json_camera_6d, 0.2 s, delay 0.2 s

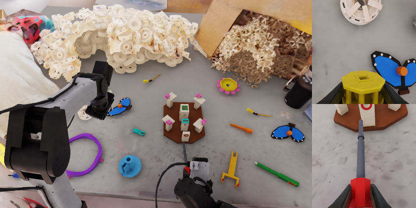R 107 230 706, -8 -30 95, 99 7 11, 19. L -210 28 817, -17 34 92, 35 -86 38, 40. Camera 752, 0 -62 -78
{"right": {"position": [0.107, 0.230, 0.706], "rotation": [0.098, -0.952, -0.291, 0.992, 0.069, 0.110], "gripper": 0.019}, "left": {"position": [-0.210, 0.028, 0.817], "rotation": [-0.921, -0.389, -0.021, 0.352, -0.855, 0.381], "gripper": 0.040}}

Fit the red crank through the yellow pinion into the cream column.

{"right": {"position": [0.112, 0.223, 0.706], "rotation": [0.127, -0.936, -0.330, 0.990, 0.100, 0.097], "gripper": 0.000}, "left": {"position": [-0.155, 0.011, 0.814], "rotation": [-0.823, -0.558, 0.108, 0.560, -0.761, 0.329], "gripper": 0.000}}
